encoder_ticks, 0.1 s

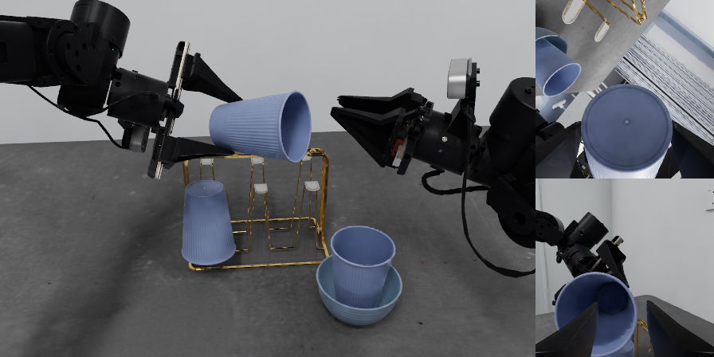R joints 17 63 25 56 -45 12, 270 -97 297, 45 87 21, 89 -46 -1, 34. L joints -19 87 75 -30 57 -90, 314 38 263, 10 -92 -38, 64 -23 73, 63. Camera -199 37 482, 86 -8 -50, -9 -100 0
2244,2760,2333,2687,1541,2187,34,1835,3039,2900,1709,2695,1025,63

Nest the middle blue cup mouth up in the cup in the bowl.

2245,2762,2332,2687,1548,2189,34,1835,3032,2900,1721,2699,1020,22
